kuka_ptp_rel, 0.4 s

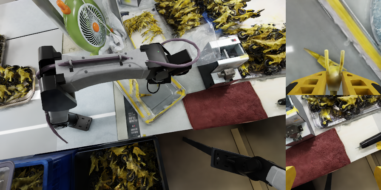R joints -12 77 98 -83 -5 -11, 280 -443 303, 47 -1 -88, 0 -100 1, 94. L joints -58 132 113 -62 -18 -69, 300 13 65, 35 2 -94, 21 -98 6, 16. Camera 78 2 540, 24 13 -96, 23 -97 -7

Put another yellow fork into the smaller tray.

R: GRIP(94.0)
L: PTP_REL {A1 6.86, A2 -2.01, A3 -4.32, A4 8.13, A5 1.04, A6 12.77}
L: GRIP(0.0)
